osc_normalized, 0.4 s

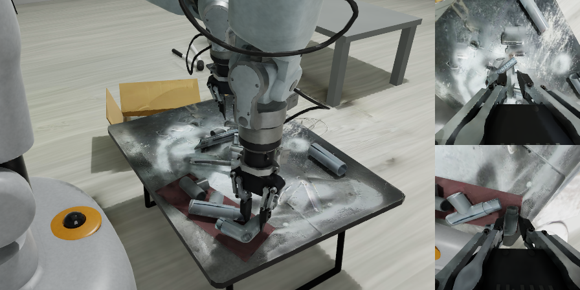R 378 -206 290, -2 -3 -100, 41 -91 2, 27. L 515 90 332, 18 17 -97, 74 -67 2, 21. Camera 28 -651 823, 44 72 -54, 85 -52 0

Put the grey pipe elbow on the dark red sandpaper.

[-0.001, 0.000, -0.035, -0.002, -0.004, -0.012, 0.79, -0.001, -0.081, 0.001, 0.009, -0.026, 0.050, 0.52]
